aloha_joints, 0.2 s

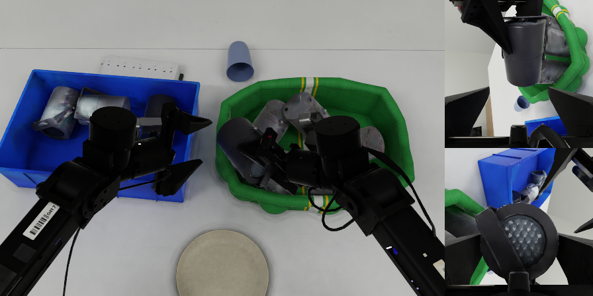R joints 25 80 76 -30 -28 58, 322 -51 216, 44 76 -48, 4 52 85, 76. L joints -25 81 76 -24 28 -89, 337 42 242, 49 -76 -42, -41 22 -88, 87. Camera -33 -5 862, 50 1 -86, 1 -100 -1
[-0.429, 1.417, 1.327, -0.419, 0.487, -1.554, 0.99, 0.434, 1.401, 1.328, -0.531, -0.492, 1.017, 0.86]

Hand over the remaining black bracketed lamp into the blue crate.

[-0.429, 1.417, 1.327, -0.419, 0.487, -1.554, 1.00, 0.460, 1.403, 1.342, -0.496, -0.466, 1.038, 0.39]
